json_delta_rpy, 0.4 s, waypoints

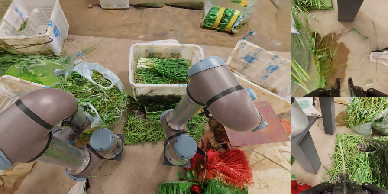R 254 -372 439, -14 60 -79, 97 23 0, 5. L 22 489 332, 0 0 -100, -100 -2 0, 17. Camera -140 -5 1378, 46 2 -89, 9 -100 2

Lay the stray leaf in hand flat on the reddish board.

{"right": {"position": {"x": -27.2, "y": -185.1, "z": -22.9}, "rotation": {"roll": 0.0, "pitch": 0.0, "yaw": -3.4}, "grip": 0.00}, "left": {"position": {"x": -78.1, "y": 1.9, "z": -132.7}, "rotation": {"roll": -0.1, "pitch": -0.1, "yaw": -15.2}}}
